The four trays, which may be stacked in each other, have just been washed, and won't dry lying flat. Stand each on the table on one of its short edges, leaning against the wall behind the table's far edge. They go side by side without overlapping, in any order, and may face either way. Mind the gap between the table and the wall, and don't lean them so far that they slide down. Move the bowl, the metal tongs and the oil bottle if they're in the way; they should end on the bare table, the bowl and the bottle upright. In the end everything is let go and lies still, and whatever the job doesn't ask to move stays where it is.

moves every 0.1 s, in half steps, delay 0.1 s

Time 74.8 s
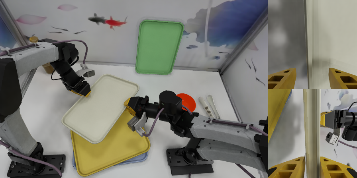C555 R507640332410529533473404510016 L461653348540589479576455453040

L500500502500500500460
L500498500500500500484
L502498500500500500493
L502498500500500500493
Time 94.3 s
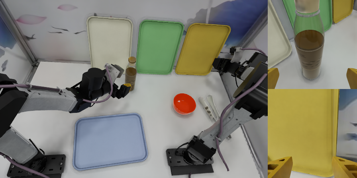C555 R628635405473539588596517521053 L503643364563538567573500431084

R456422387478514474519 L481518448470544539491
R464448408480512478517 L494496455475548536488
R477460427486510479509 L502484460477550532492
R488480457494506483500 L502490462477550532488
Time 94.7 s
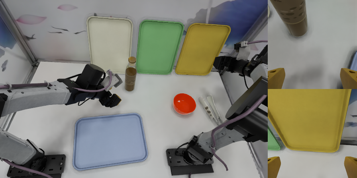C555 R621622388483552583598512513082 L495653351557573537557497418068

R492492477497502488500 L499506464473550534491
R493498485499500492500 L493526463470550537487
R491498487 L491530465468550537491
R489496487 L493526469471548535489
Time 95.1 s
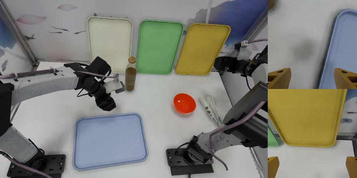C555 R621621386488556582599508509084 L491657341542591504537487408052

R489494487 L499526472473546532493
R489496489 L502520482482538522493
R493498493 L505518488488530517500
R494502495 L504506500497520510500
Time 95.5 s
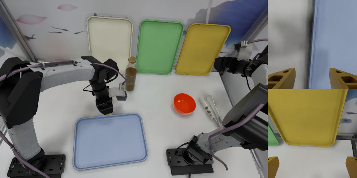C555 R620620384488555582599506510084 L489662335522595478522473406041

R496504498 L505502509504512504500
L505498513506506503500
L503498510
L505498511
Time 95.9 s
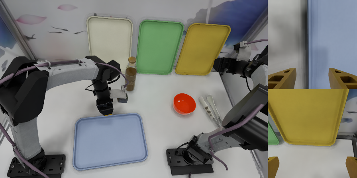C555 R620620384488556582599506511084 L489662334519595476517473405040

L503500508
L503500506
hold
hold
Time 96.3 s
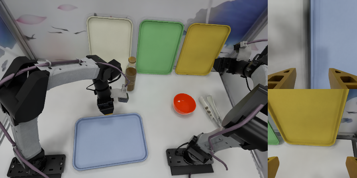C555 R620620384488556582599506511084 L489662335518596477516474405040

hold
hold
hold
L498518496503502512500
L499536492508504525500
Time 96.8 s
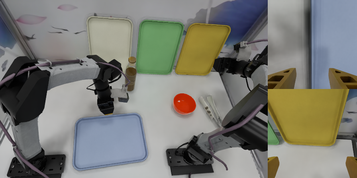C555 R620620384488556582599506511084 L489662336517596477516475405040

L497548488508504527500
L493550491508500525500
L490546497506496517500
L490546497505494511500
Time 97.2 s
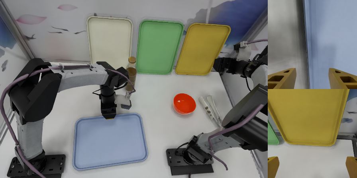C555 R620620384488556582599506511084 L490668333505598480513479403040

L487536493501494508500
L485524489497496506500
L487516493498496504500
L489512493
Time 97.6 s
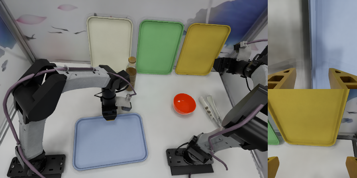C555 R620620384488555582599506511084 L490672334502598482514481403040

L489512493
L489512493
L490510495
L494506497
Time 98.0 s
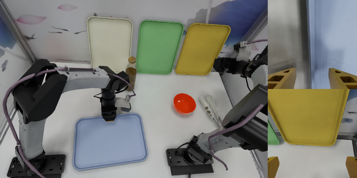C555 R620620384488555582599506511084 L489673333502598481515481403040

L498502498500498502460
L500500500500498500460
L500500500502500500485
L500500500500500500493
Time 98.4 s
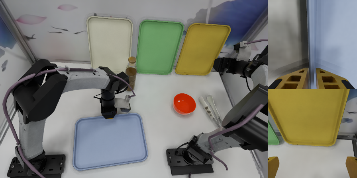C555 R620620384488555582599506511084 L489674332501598481516481403008

L500500500500500500493
L500500500500500500493
L500474500
L500448500
L502430504
L511418511507500495493
L521428514509500489493
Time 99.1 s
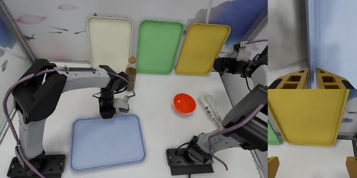C555 R620620384488555582599506511084 L486671331496597478517479404008

L523442514509500487493
L519454510507500487493
L515460507505500488493
L515460507505500488493
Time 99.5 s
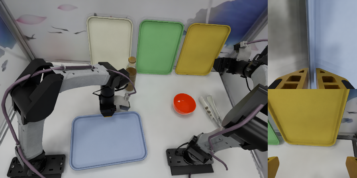C555 R620620384488555582599506511084 L487668332497598479517480404008

L516460505505500488493
L518464506505502488493
L514476503503502492493
L508490499
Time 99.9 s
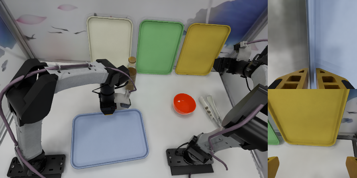C555 R620620384488555582599506511084 L488663333500598483517483403008

L502500496
L503502494
L502502496
hold
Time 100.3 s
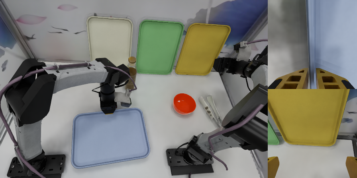C555 R620620384488555582599506511084 L489662333501598482517482403008

hold
hold
L472478515507490493493
L447454531517480486493
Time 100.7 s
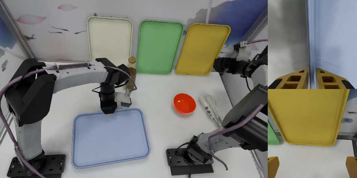C555 R620620384488555582599506511084 L489662333501598482516482403008

L411422548529468475493
L390404564537460469493
L377404567537458469493
L379410565535458471493
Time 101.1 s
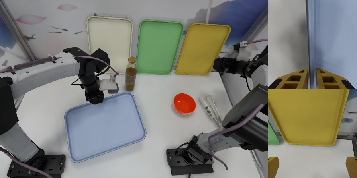C555 R620620384488555582599506511084 L475648342518598501532495405008

L379426567533458469493
L381434571535458467493
L381448573535460467493
L384458575533460465493
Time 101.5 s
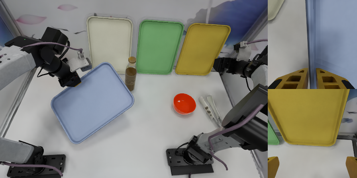C555 R620620384488555582599506511084 L454632355531590532557509418008

L386478578532462463493
L386490580532462461493
L388506582530462459493
L389516586530460457493
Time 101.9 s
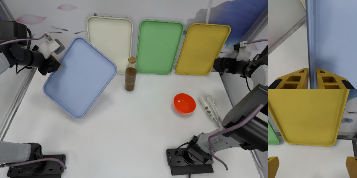C555 R620620384488555582599506511084 L433624371534571562576517438008

L389536590527460452493
L387556590521458446493
L383564589518458441493
L381566587518456439493
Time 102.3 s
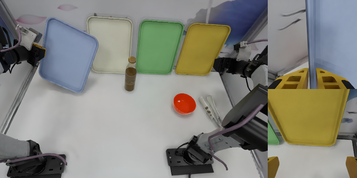C555 R620620384488555582599506511084 L412623390528543585590519461008

L401566589511462445493
L419570589505468448493
L449566590498478462493
L463544591498482476493
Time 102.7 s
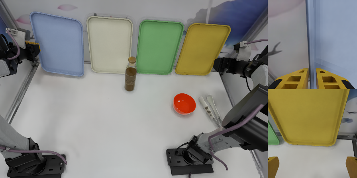C555 R620620384488555582599506511084 L398632406522528593597502476008

L474536566499484486493
L480540542501486492493
L486536523499488492493
L483528514499490494493
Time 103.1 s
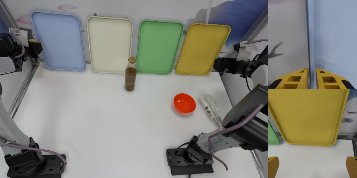C555 R620620384488555582599506511084 L396637414521527594598496479008

L483516510499490494493
L483514510498490496493
L483514510498490496493
L483514510498490496493
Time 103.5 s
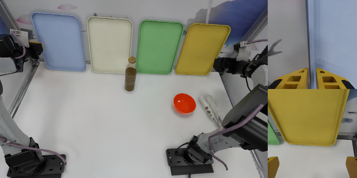C555 R620620384488555582599506511084 L396638415521527594598495480008

L485512509500492496517
L489512505498492498517
L492512501496494498513
L494514499
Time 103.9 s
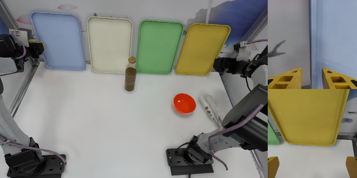C555 R620620384488555582599506511084 L394638416518525595598494483023

L498512500
L500510500
L497498470
L494488441
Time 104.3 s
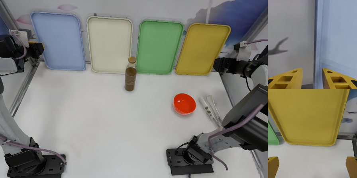C555 R620620384488555582599506511084 L394639416517526595598493484023

L509470406492500503516
L517436385487498507516
L534402379487498513527
L540392379486496517520
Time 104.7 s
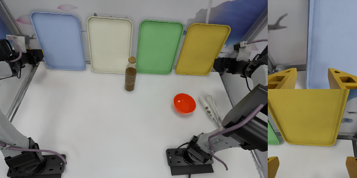C555 R620620384488555582599506511084 L396639402516538591598488488044

L538408379484494517528
L537424385482494516519
L529446406485494515517
L523456430491496515509
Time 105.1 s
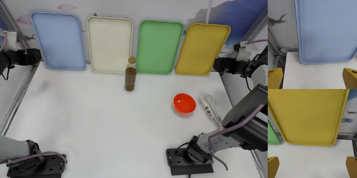C555 R620620384488555582599506511084 L402624383511551585599490493078

L512468463499498512505
L504474482503500510500
L503478492505502509500
L503478494505502507500
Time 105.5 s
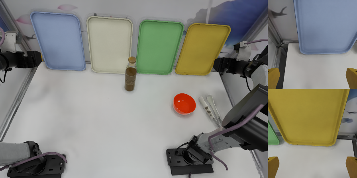C555 R620620384488555582599506511084 L403622377508556583600493496084

L505476494507504507500
L507476495507504507500
L507480495506504505500
L504486496
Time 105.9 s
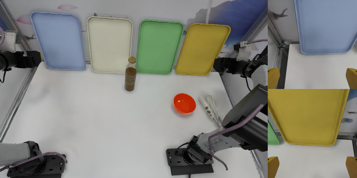C555 R620620384488555582599506511084 L404621376507554584600495495084

L502496498
hold
hold
hold
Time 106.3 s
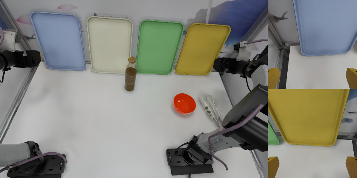C555 R620620384488555582599506511084 L404620376507554584600496494084

hold
hold
hold
hold
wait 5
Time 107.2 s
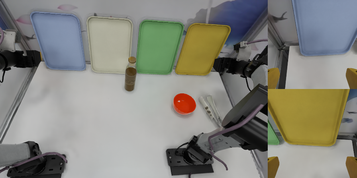C555 R620620384488555582599506511084 L404620376508554584600496494084

done
